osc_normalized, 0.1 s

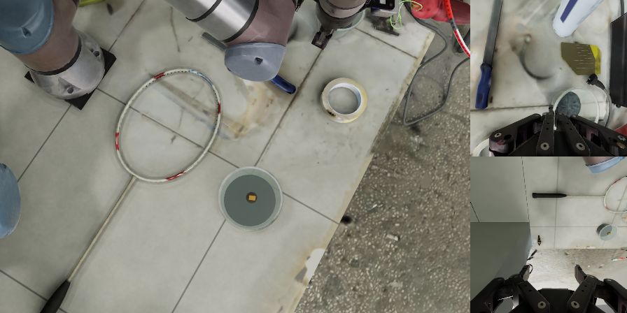R 374 -266 418, 46 1 -89, 1 100 2, 88. L 443 527 57, 0 26 -97, 0 97 26, 3. Camera 484 62 776, -10 18 -98, 87 50 0

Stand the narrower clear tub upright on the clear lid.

[0.000, 0.000, 0.000, 0.000, 0.000, 0.000, -1.00, 0.001, 0.000, 0.038, 0.000, 0.000, 0.000, 1.00]
